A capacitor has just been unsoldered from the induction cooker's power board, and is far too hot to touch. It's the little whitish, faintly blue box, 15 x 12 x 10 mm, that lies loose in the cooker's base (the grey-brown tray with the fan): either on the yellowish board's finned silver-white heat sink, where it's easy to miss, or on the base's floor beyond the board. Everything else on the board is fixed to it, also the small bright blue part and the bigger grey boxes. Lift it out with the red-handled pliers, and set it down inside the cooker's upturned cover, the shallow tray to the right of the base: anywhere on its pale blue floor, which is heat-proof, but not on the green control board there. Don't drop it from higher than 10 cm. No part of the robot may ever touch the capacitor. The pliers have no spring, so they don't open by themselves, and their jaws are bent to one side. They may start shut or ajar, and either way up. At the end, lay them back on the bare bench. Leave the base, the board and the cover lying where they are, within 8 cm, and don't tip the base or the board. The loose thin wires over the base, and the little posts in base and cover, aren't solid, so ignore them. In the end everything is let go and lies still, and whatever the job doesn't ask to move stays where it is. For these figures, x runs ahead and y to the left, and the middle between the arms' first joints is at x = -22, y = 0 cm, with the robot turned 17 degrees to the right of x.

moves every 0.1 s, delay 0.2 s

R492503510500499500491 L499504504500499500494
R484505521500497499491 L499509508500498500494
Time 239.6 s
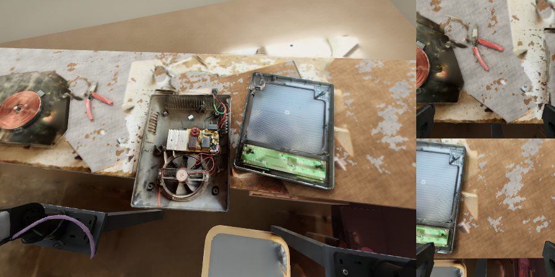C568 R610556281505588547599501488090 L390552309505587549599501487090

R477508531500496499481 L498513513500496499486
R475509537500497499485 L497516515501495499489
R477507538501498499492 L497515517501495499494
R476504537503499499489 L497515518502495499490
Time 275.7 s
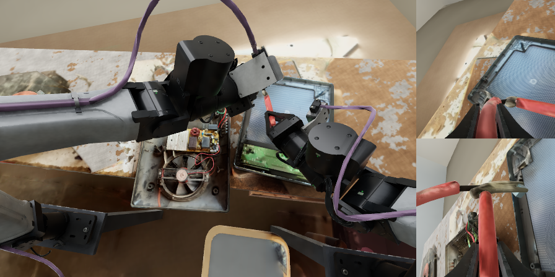C568 R534597304469539587555582482014 L527580317574539555539542418013

R517509498 L522517502501503501490
R513507498500500501490 L518516502501503501490
R511506498501500501490 L516515502501503501490
R512507498 L517515502501503501490
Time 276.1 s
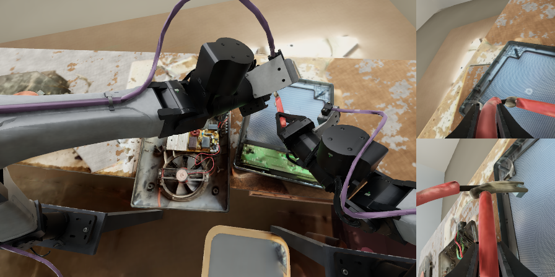C568 R541600304473539588554582480014 L535582318576539552536542416013

R511507498500500501490 L515516501501503501490
R508507498 L513516501
R507506498500500501490 L512515502
R508507497 L513516501
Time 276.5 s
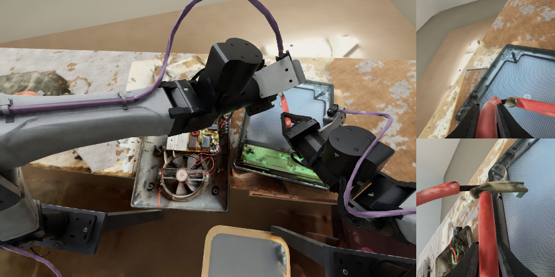C568 R545601304475539589554582479014 L539583318578538550534542416013

R508507497 L513517501501502502490
R506507497 L510517501
R503505497 L507515501
R501504497 L505514501
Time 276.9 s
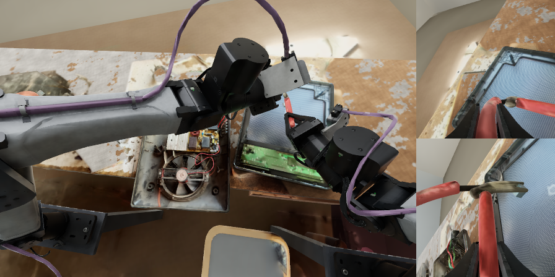C568 R548601305477539589554582478014 L542584318578538549533542415013

R500504496 L504514500
R500505496 L504515500
R500505496 L504515500
R499504497 L503514501
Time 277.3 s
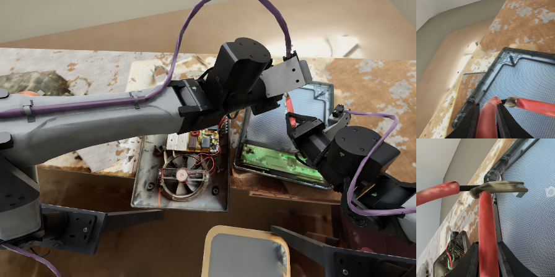C568 R548602305477539589553582478014 L542584318578538549533542415013

R497502499 L501512502
R495499500 L499509503
R495498500 L498507503
R495497500 L498506503
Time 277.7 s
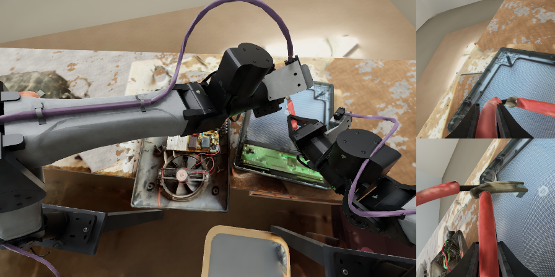C568 R550603304477540589554581477014 L544586318579538548532542415013

R495497500 L498506503
R495501500 L498510503
R495504500 L498513503
R495510500 L498519503
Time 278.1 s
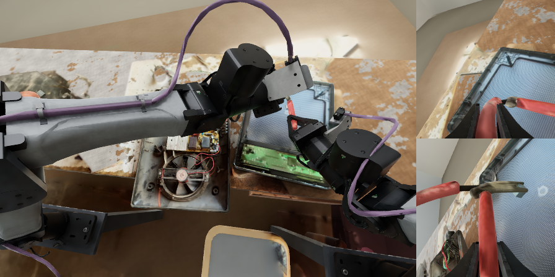C568 R550603304477540589554581477014 L544586318579538548532542415013

R495514499 L497523502
R495514499 L497524502
R495513498 L497522501
R495509498 L497519502
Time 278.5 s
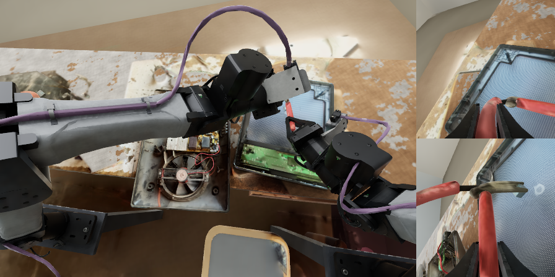C568 R550607304477539589553582478014 L544590318579538548531543415013

R495507498 L497517502
R496504498 L497514501
R496501498 L497511501
R498501498500499500490 L497506502497501500490
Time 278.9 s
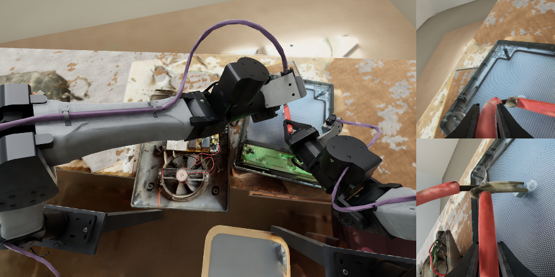C568 R550611304477539589553582477014 L544593318579538548531543415013

R501502498499500499490 L497503502495502499490
R501502498 L497503507490505498490
R500502498 L497503511486508498490
R500502498 L498503513482510498490
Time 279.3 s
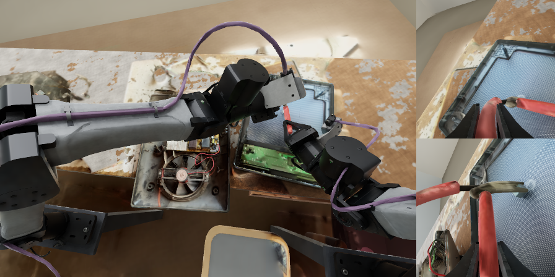C568 R550611304477539589553582477014 L544594318579538548531542415013

R500501498 L496503516479510498490
R499501498 L494502513482507498490
R497500498 L493502508485504498490
R497495498 L493497505489501499514
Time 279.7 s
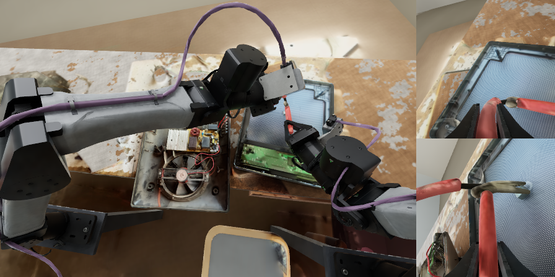C568 R550612304478540589552582476014 L546594321583542536523534409013

R498490498 L493492505490499499500
R498483498 L490483504491499498518
R507478502501504497490 L487476503491499498507
R511481505502506494490 L474471499492498497517
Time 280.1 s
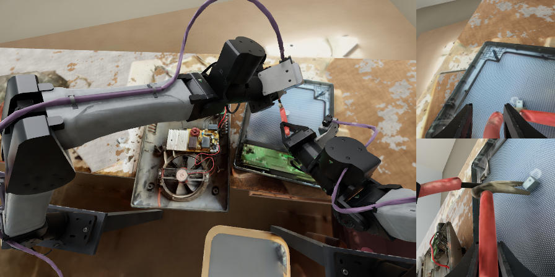C568 R546610302471540587553582479014 L546594322584543533520531407027

R509485506502506492490 L462463495493497494514
R510492506501507492490 L464460497494497493508
R508495505503507488490 L464451497495493495500
R505494505506506485490 L463451495495490498500
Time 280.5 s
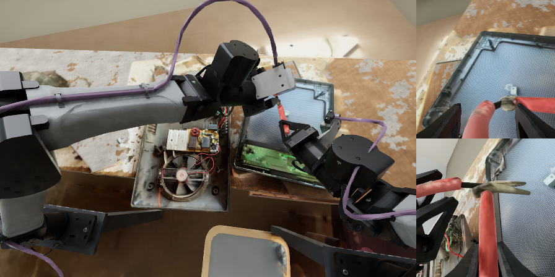C568 R544605301468540586555582483014 L540596319582548532519529406045

R505491506507506485490 L461462492494489502500
R504490507509506482490 L456469488492486506500
R503491507510506479490 L452476485490482510500
R507493508509507482490 L459486485489485509500
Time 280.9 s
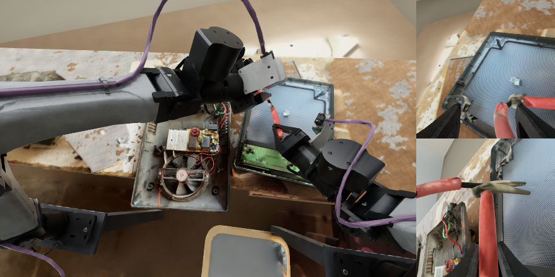C568 R539605299466540585564576489014 L532586318580548537524532408045

R506494508509507480490 L458489485486483510500
R506496508509507478490 L455494487484481511500
R508495509508508482490 L460497490485483509500
R506495508509506481490 L462494490484483509500
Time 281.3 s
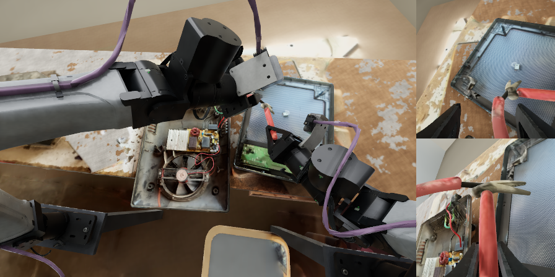C568 R535603297466539586574568498014 L525582313571555543530533410045

R507495508509506479490 L465491491483483508500
R508496509508507482490 L470487493485485505500
R506494509509507482490 L472492495484486506500
R508494510509508482490 L473499495482488507500
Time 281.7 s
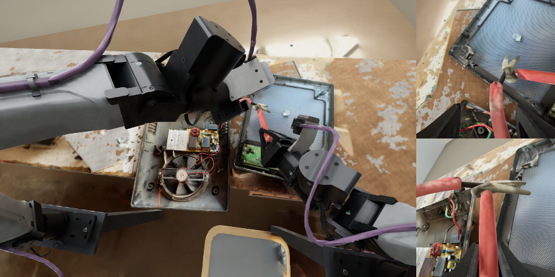C568 R531603296467538587583555508014 L517586311557568545536529411045

R508494509509508482490 L475502496482488507500
R510494511507509486490 L478508496484490506500
R512494511507509488490 L477515495483490507500
R512496511506509488490 L478514496483491507500
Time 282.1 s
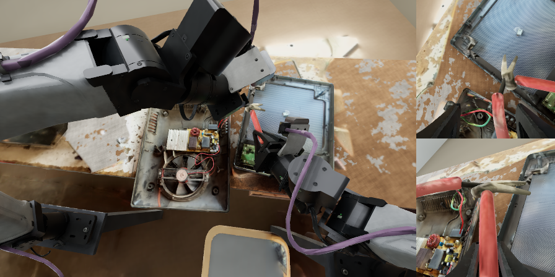C568 R526602294467536587590540517014 L514582310550575543540524412045

R511496510506509487490 L480510498483490506500
R509495510507508487490 L479508499483490505500
R510494510506509488490 L478507499484490505500
R513496511505510491490 L479506498486491504500
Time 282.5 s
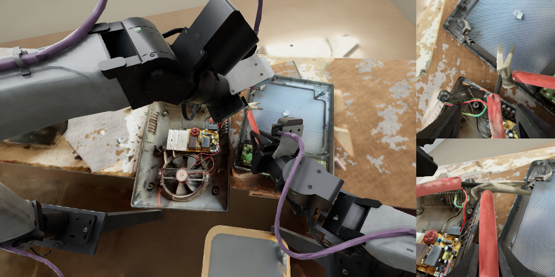C568 R525601294467536588592532521014 L513585309543581539541521411045

R515496512504511494490 L481504497488492502500
R517497513503512496490 L483502497490492501500
R517497512503512497490 L484500498491492500500
R517497512503512498490 L485499499491492500500
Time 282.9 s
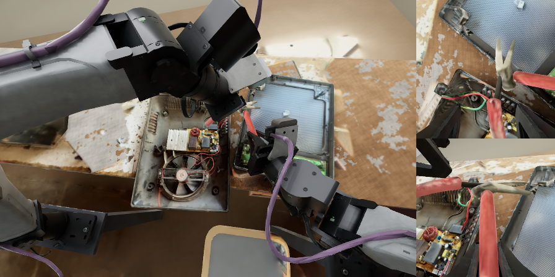C568 R523601293467535588594524525014 L511587309539585535541518411045

R517496512502512498490 L487498499493493499500
R515496511502511498490 L491496499495494499500
R513496509502509499490 L496494498497496498500
R511498506501507499490 L499493497
